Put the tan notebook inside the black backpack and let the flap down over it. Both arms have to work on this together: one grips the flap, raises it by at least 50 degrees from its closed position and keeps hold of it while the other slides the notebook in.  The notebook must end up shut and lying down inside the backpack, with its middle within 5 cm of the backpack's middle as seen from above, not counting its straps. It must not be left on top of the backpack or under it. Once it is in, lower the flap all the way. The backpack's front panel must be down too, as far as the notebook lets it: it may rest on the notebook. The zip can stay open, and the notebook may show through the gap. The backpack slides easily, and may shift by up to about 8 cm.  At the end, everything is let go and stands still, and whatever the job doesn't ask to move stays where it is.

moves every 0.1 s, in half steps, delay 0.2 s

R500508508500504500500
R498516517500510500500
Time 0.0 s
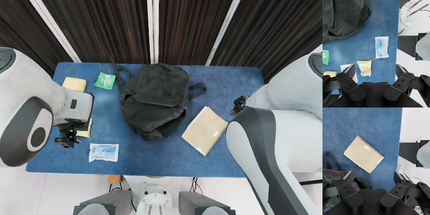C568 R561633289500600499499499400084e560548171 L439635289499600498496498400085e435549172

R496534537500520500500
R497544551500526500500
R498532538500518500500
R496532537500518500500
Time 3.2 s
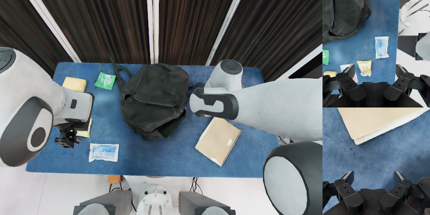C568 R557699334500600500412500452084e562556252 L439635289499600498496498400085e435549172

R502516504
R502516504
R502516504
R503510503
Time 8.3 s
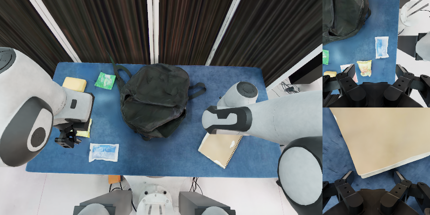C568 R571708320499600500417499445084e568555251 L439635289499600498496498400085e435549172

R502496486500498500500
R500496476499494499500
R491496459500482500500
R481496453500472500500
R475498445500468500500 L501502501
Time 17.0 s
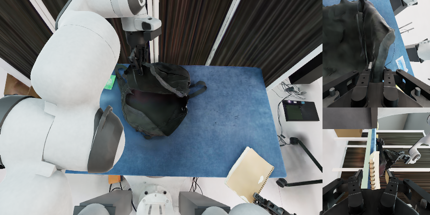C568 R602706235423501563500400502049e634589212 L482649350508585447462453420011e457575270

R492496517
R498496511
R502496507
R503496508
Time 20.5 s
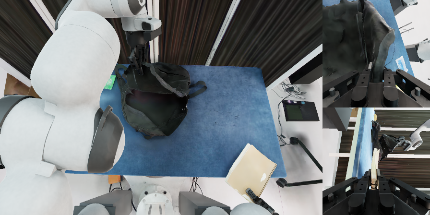C568 R593693239442503581498400502010e626575206 L482649350508585447462453420011e457575270

hold
hold
R500496500
R500496500
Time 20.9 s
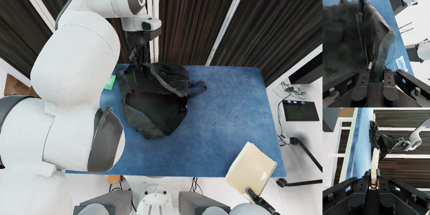C568 R592691240442503581499400503010e624571207 L482649350508585447462453420011e457575270

R500496500
hold
hold
hold
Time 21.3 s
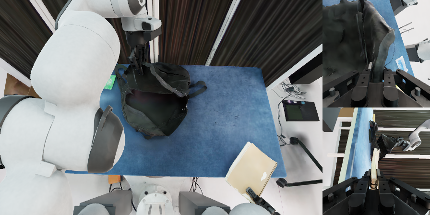C568 R592691240442503581498400502010e623570207 L482649350508585447462453420011e457575270

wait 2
R489484506497494500490
R478468512496490502490
R455448529492482500490
R438442535489480501490
R435450538490480502490
R447462538492482500490
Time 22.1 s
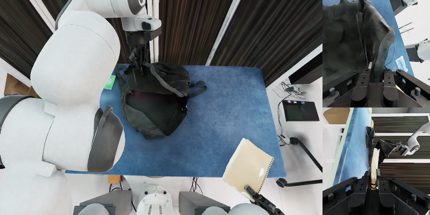C568 R584681245432505573499400506010e613561210 L482649350508585447462453420011e457575270

R460476532493486502490
R465476544492484500490
R469474555492482500490
R478478553492482500490
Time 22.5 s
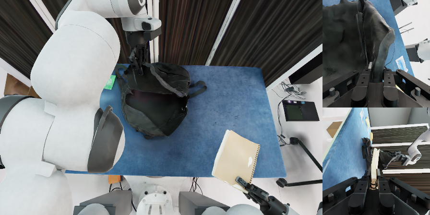C568 R574674252423508564499401511010e600552214 L482649350508585447462453420011e457575270

R476484554493486502490
R468488552493488502490
R464488557493486502490
R457490556494486500490
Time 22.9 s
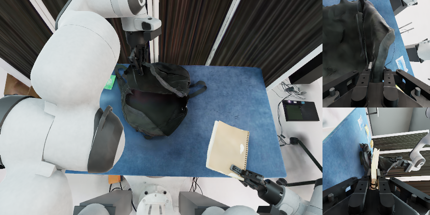C568 R569670261417510554498401516010e592548217 L482649350508585447462453420011e457575270

R456492552494490500490
R453496549493490502490
R447496546494488500490
R444496544494488500490
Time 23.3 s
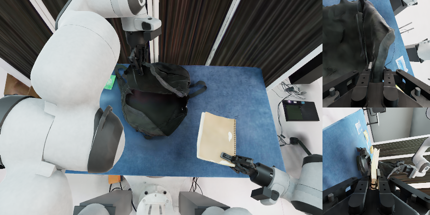C568 R560668272411512544497402520010e586547222 L482649350508585447462453420011e457575270

R443496542494490500490
R466498526
R463500520497494500490
R451500518496494502490
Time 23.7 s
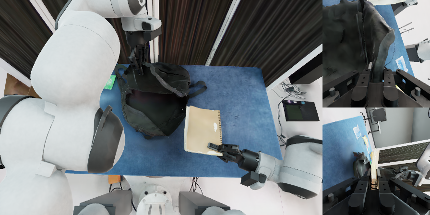C568 R549667280407513536496403523010e581546226 L482649350508585447462453420011e457575270

R428498526494488503490
R427502523494488500490
R437502519494490500490
R434502516494492500490
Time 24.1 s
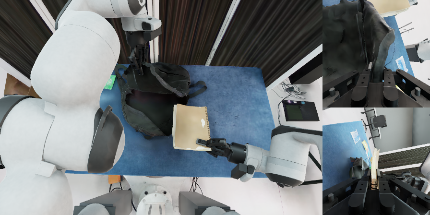C568 R537666284405513528495404526010e577546228 L482649350508585447462453420011e457575270

R455502511
R455504513497498500490
R451504518499498501490
R436504517
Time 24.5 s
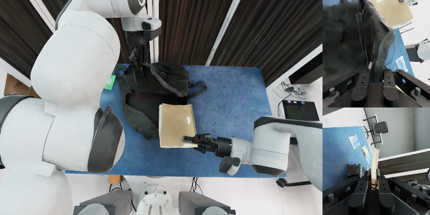C568 R525666286403513522493404528010e573546231 L482649350508585447462453420011e457575270

R432508519
R437510519499504499490
R452510511
R467514527496506496490
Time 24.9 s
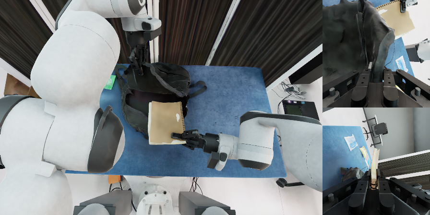C568 R513667289403513520493404529010e570547233 L482649350508585447462453420011e457575270

R478518551495512493490
R473524565492514490490
R468524565491514492490
R485516543495510493490
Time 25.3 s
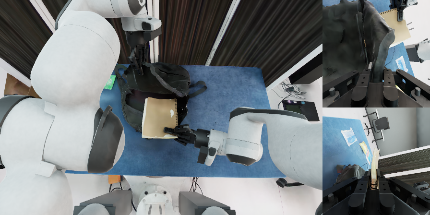C568 R506670296405517525492406532010e568547236 L482649350508585447462453420011e457575270

R488516543495510493490
R484522553493514493490
R482516543496510496490
R483518539497508494490
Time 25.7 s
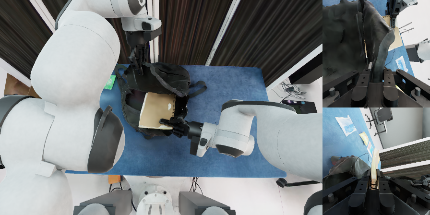C568 R503673306408523532489408537010e567549239 L482649350508585447462453420011e457575270

R495522544495512493490
R490524556498514493490
R487524550500512494490
R496526545501512493490
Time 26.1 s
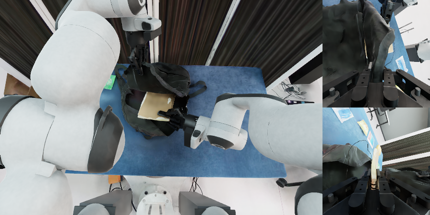C568 R501676316412528538489409540010e566551244 L482649350508585447462453420011e457575270

R496526545501512493490
R495520536500510494514
R495520520500506494508
R500516508504500484519
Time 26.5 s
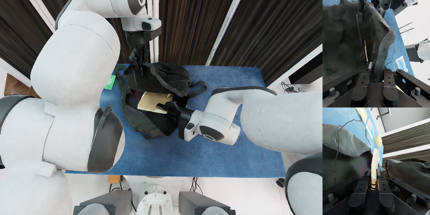C568 R500681326416531545488409540010e566554249 L482649350508585447462453420011e457575270

R503518503507498474511
R499516499506498467515
R498514496507498466506
R503518497504498466511
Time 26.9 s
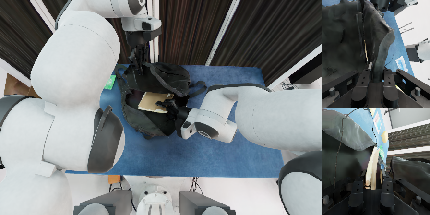C568 R500684327421540546475410536029e564554250 L482649350508585447462453420011e457575270

R504522498500500467506
R506526497491502468510
R501524496482506470506
R509514490482506475507
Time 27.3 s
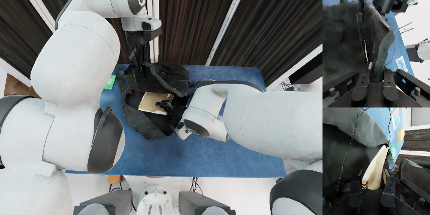C568 R501687327432558546453418533042e559552247 L482649350508585447462453420011e457575270

R518504486485502481500
R531490477491500489500
R536476473495498493500
R544456464496496496500
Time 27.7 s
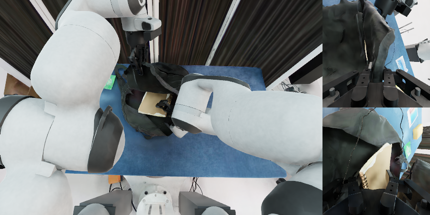C568 R504689325444572541442431543050e555551244 L482649350508585447462453420011e457575270

R552444461494496497500
R560434460497496497500
R560436458499496499500
R562434459496496499500
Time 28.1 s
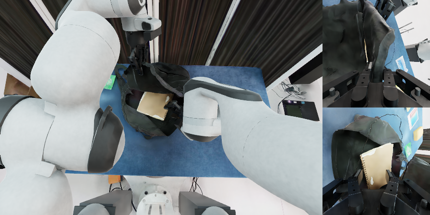C568 R514679319446575538438434542050e554545228 L482649350508585447462453420011e457575270

R563432460496496499500
R562430462496494499500
R559434462497494500500
R548448471
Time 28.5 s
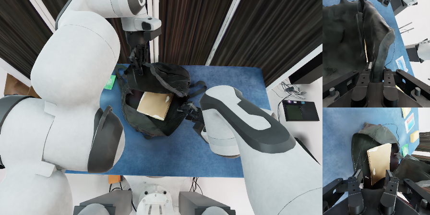C568 R527664312446576535436435541050e550542204 L482649350508585447462453420011e457575270

R536462478499498499500
R514486488
R503496497
R497504500
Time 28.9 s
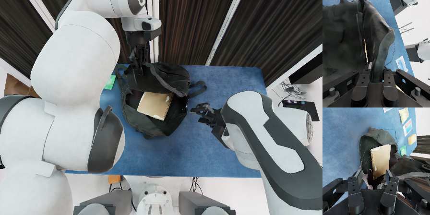C568 R536653306445577533434436539050e546544189 L482649350508585447462453420011e457575270

hold
hold
hold
hold
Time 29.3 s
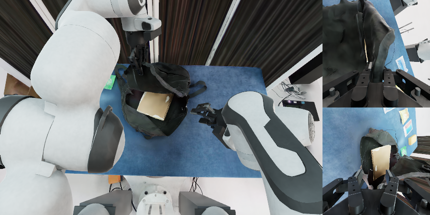C568 R536653306445577533434436540050e546544188 L482649350508585447462453420011e457575270

hold
hold
L497504492506498497490
L493506480510496495490
L487514458521492492490
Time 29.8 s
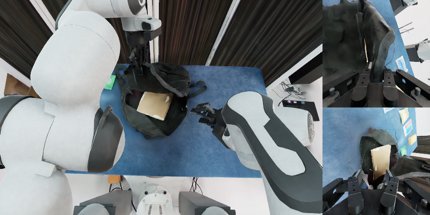C568 R536654306445577533434436540050e546544188 L482650350508585448462454419011e457571267

L483520441529492489490
L481530432533492487490
L483534430532492489490
L486538438531490490490
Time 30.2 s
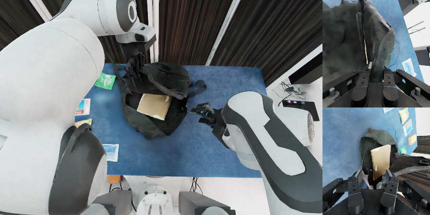C568 R536654306445577533434436540050e547544188 L480652343516591463465470411011e453559254

L487540443531490490490
L490546445532490489490
L492550447531490487490
L496554451531490487490
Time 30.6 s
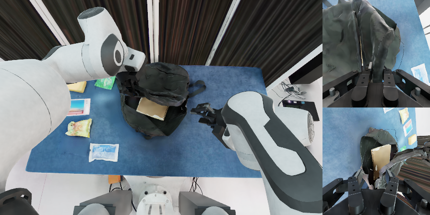C568 R536654306445577533434436540050e547544188 L477660331525596486471494405011e444546235

L501554455531490487490
L501532472518494492490
L503526479514496494490
L505524486517496491490
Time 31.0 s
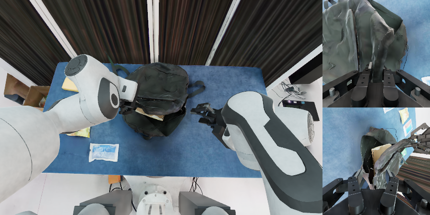C568 R536654306445577533434436540050e547544188 L476672321533594510480517404011e439543225

L505530480517496494514
L503524479508498497508
L504512490503500497530
L501518484501502499522
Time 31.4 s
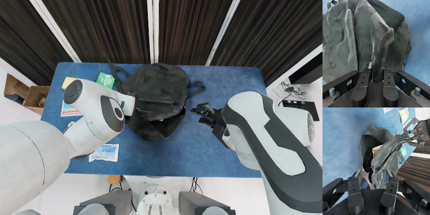C568 R536654306445577533434436540050e547544188 L476676318537591519483527405020e440543224

L500526476501502501536
L501528472501500501527
L500522470500500500532
L499514472500502500523
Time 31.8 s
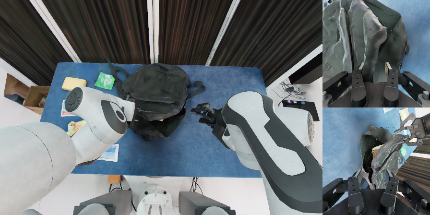C568 R536654306445577533434436540050e547544188 L476681314537591520484527405051e441543225

L490478478500502500516
L484446482503502500507
L478422483
L475424480
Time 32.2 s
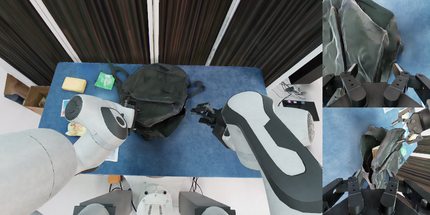C568 R536654306445577533434436540050e547544188 L475677310537591520483528406076e438542219

L482446484
L490462491
L497490492
L500498494
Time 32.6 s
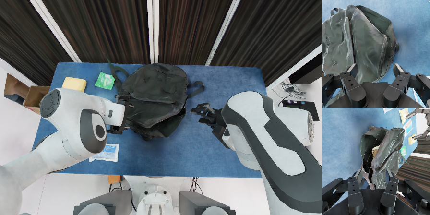C568 R536654306445577533434436540050e547544188 L471665308538590521483528406076e428541206

L501502496
hold
hold
hold
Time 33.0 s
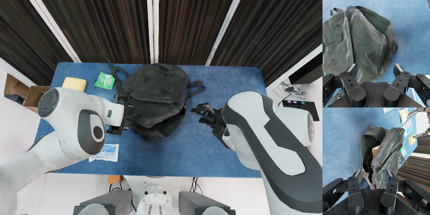C568 R536654306445577533434436540050e547544188 L470665308537591520483528405076e428541204

hold
hold
hold
hold
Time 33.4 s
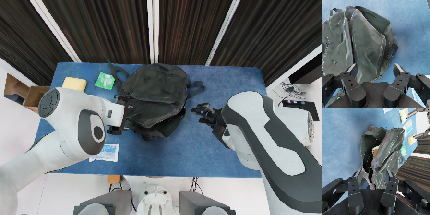C568 R536654306445577533434436540050e547544188 L471665307537591520483528406076e428541204

hold
hold
hold
hold
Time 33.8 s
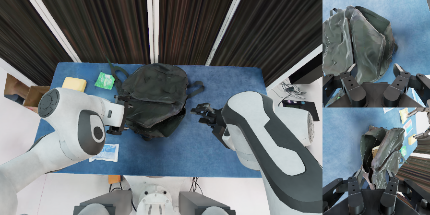C568 R536654306445577533434436540050e547544188 L471665307537591520483528406076e428541204

hold
hold
hold
hold
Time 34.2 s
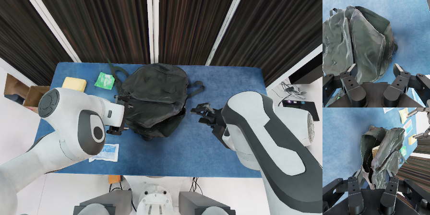C568 R536654306445577533434436540050e547544188 L471665307537591520483528406076e428541204

done
